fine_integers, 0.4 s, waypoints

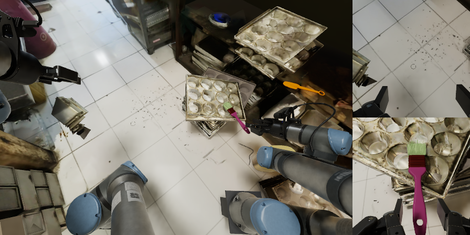R 383 -353 352, 53 48 -70, 52 -83 -18, 48. L 372 362 656, 46 -1 -89, 0 -100 1, 88. Camera 76 1 1005, 45 2 -89, 3 -100 -1
38287,-35349,35165,-25191,-6204,-9656,4830,37191,36223,65640,30447,109,7346,8760

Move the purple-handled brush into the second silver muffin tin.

38933,-34441,32596,-25122,-6348,-9651,4866,37191,36223,65641,30447,109,7346,8760
